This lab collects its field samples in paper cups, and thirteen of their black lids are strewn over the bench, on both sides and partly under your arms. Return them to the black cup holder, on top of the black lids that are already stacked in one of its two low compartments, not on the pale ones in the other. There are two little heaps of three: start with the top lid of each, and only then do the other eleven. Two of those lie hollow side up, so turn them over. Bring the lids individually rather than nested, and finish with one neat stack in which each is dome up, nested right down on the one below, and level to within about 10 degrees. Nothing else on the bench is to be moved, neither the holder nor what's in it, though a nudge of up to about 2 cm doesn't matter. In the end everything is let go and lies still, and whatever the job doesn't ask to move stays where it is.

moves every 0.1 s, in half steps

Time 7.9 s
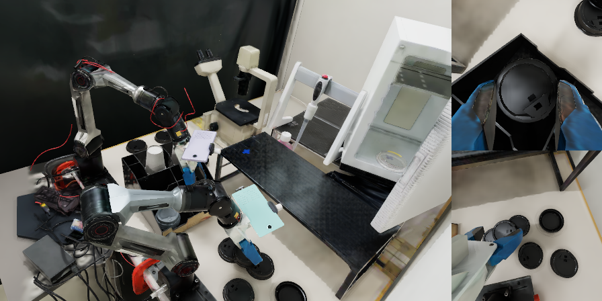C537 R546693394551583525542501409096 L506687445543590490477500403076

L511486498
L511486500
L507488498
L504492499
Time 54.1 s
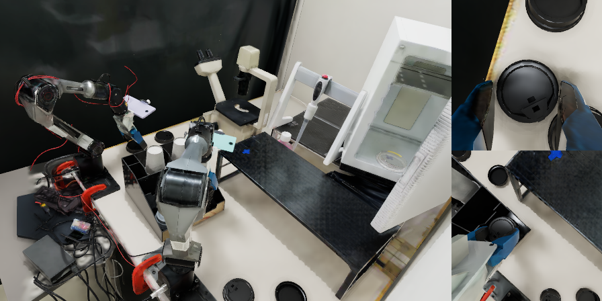C537 R506683446507590542598502479074 L435705526523591535583500445079

R496508494 L499504496498500499492
R494508494 L499502496498500499492
R494508494 L499502496498500499492
R494508494 L499502496499502502492
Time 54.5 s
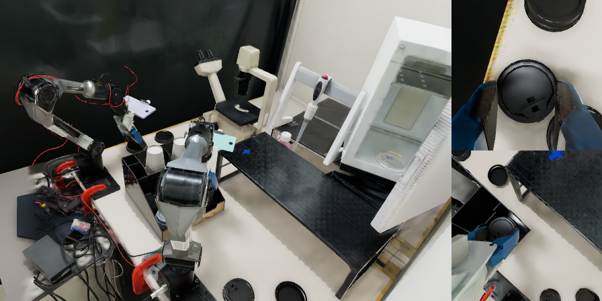C537 R506683447507590542598502479074 L435705525523591535583500445072

R496506494 L499502497499502502492
R496506494 L497502497499500502495
R496506494 L499502497500500500495
R498506495 L498502499500500500506
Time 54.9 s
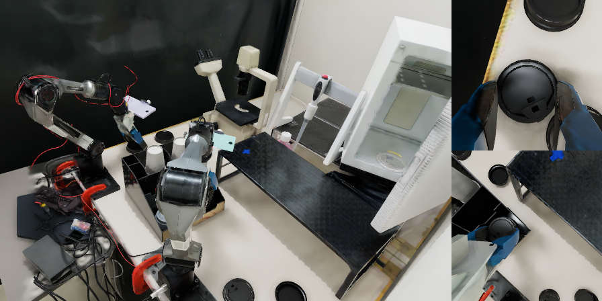C537 R506683447507590542598502480074 L435705525524591535583500445072

R498506495
R498504495
R498504495
R498504495
R498504495
R498504495
R498504495498502499523
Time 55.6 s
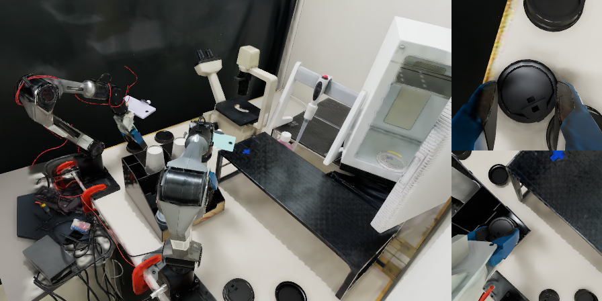C537 R506683447507591541598501480078 L435705525524591535583500445072

R498504495498502499523
R501500496500502500513
R504492501
R504490506
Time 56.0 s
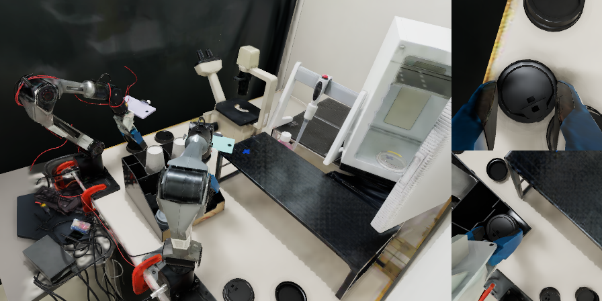C537 R505685445506592539598502480095 L435705525524591535583500444072

R504490506
R502490505
R502470505511500498500 L499482497506500496500
R501452504518500498500 L499464497514500490500
R516432491527506497500 L515436493528508480500
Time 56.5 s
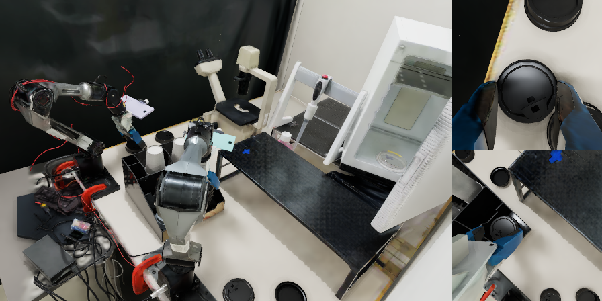C537 R505680446507589546598503480095 L434703524526588539583500444072

R532424475531512496500 L532412492540514472500
R566428445534526493500 L561384477545528463500
R591432422537538490500 L581364463544538458500
R606454397534550487500 L592354443537548462500
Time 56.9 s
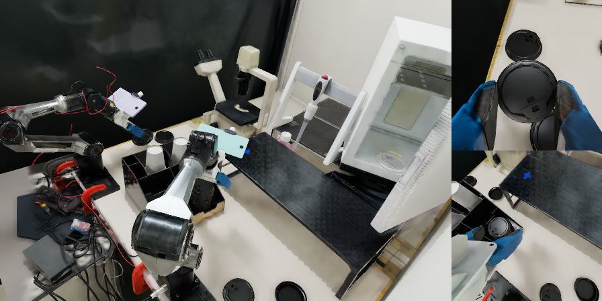C537 R516668436520578560593504464095 L444686520550570552573499431072

R611470384531556483500 L597354428526554467500
R605492371526564481500 L599354412518558472500
R598504365522568480500 L596354400511560476500
R587522361516574480500 L591362386504562482500
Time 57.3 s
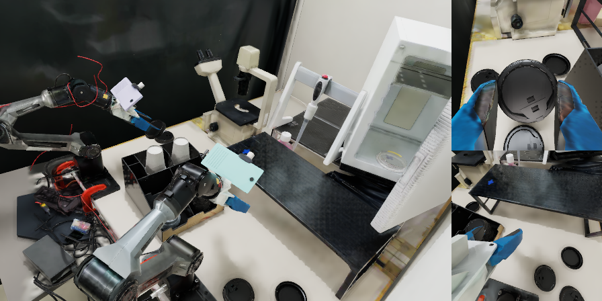C537 R532667414549565558574504433095 L459666506573558537546499411072

R586534352509578480500 L588370376502562488500
R570550349503582486500 L587386367498562495500
R556558348498584489500 L587398361497560501500
R534570355494580500500 L586416357497554509500
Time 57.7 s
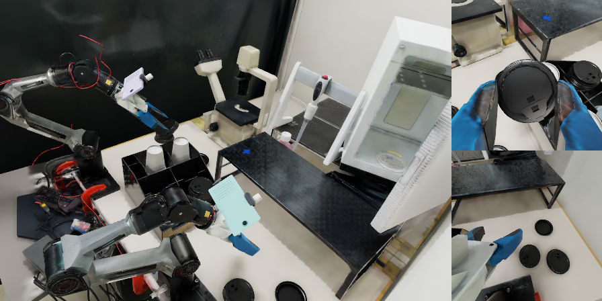C537 R543677388574562527533502406095 L473651483581558506510497401072

R518580364494576511500 L588432359497550514500
R499586381494568528500 L589464366500542519500
R485586393497562539500 L591490369502538524500
R481570421500546542500 L584524387503528529500
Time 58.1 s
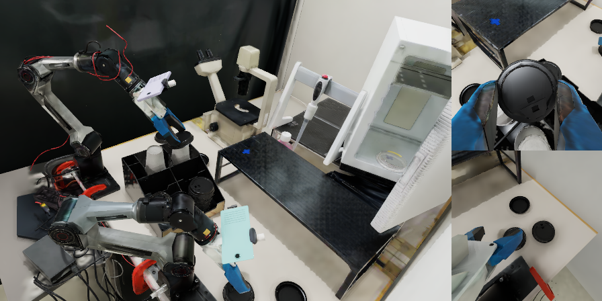C537 R541692370566575498495502400095 L488649462570570488486498401072

R481556447503532541500 L580546411505518529500
R492530474502514524500 L565558449505506527500
R505506491501502509500 L555552471503500520500
R515490499 L534524487501498509500
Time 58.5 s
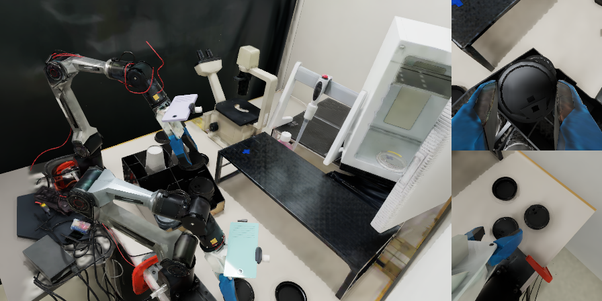C537 R537699365553585493484501401095 L497662454556582487481498402072

R516488497 L521498495
R516488497 L514478496
R514490496 L514472496498498493500
R511490498 L512474496498498495500
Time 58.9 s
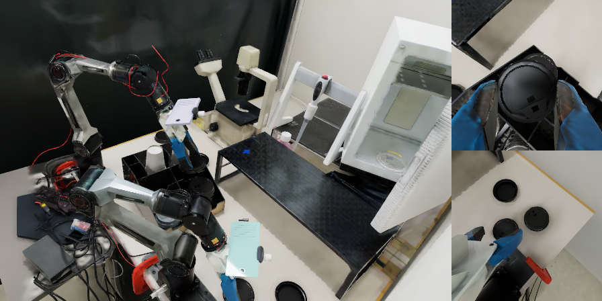C537 R539698365554584493485501401095 L498663453555583488481498402072

R507494498 L512474496498498495500
R503498499 L510482497
L503492499
hold
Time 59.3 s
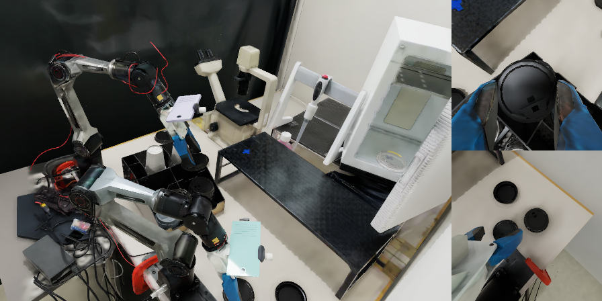C537 R539697365554584493485501401095 L500661453557582487482497402072

hold
hold
hold
hold
R499516502504500508500 L512504485502504501500
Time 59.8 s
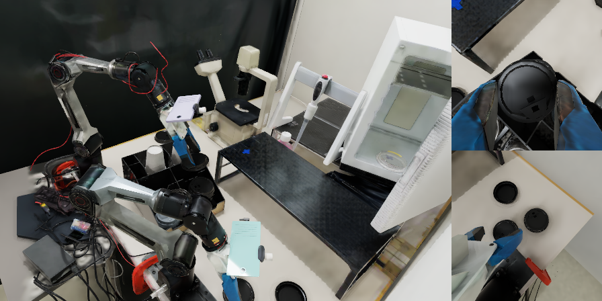C537 R539698365554584493485501401095 L500661453556582488482498402072

R499530502505500517500 L525512471501506503500
R499536502503500520500 L538530458504508508500
R500536500502500518500 L544548452504508512500
R500528500502502513500 L537560466505506515500
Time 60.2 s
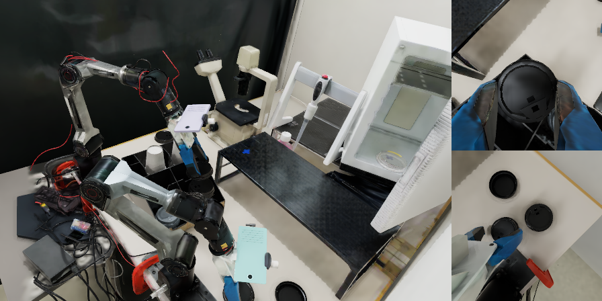C537 R539703365545589496485503401095 L505666446551585487478499403072

R499524497500500511500 L527566482505502517500
R495516496499500508495 L514556496504500514500
R495510496500500506495 L508546503502500511500
R495506496499500504492 L501532503502500507500
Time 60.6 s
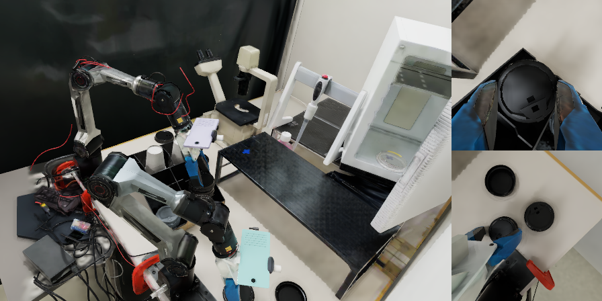C537 R539705365541591496484503401090 L508676445544589489477499403072

R497504497499500502492 L502524501502500505500
R497502497498500499492 L502518501501500504500
R497502497498500499492 L502518501
R496502499499500502492 L501516503501500504500
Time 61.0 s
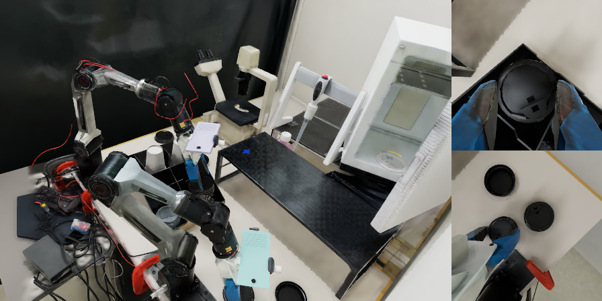C537 R539705365541591496484503401078 L508680445541590490477500403072

R496502499499500502492 L500516500
R496502499500500500492 L500512500
R496502499500500500492 L500506500
R496502499500500500492 L500504500
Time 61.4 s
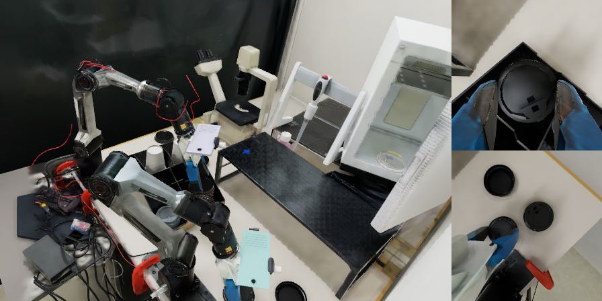C537 R539705365541591496484503401071 L508681445540591490477500403072

R497502501500498500495
R497502501500500500492
R497502501500500500495
R497502503500500500495
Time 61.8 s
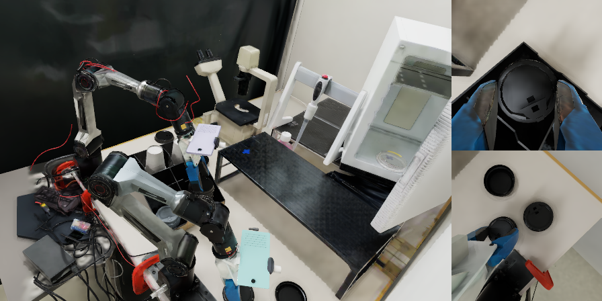C537 R539705365542591495484502401070 L508681445541591491477500403072

R499502502499500502495
R497502501499500502506
hold
hold
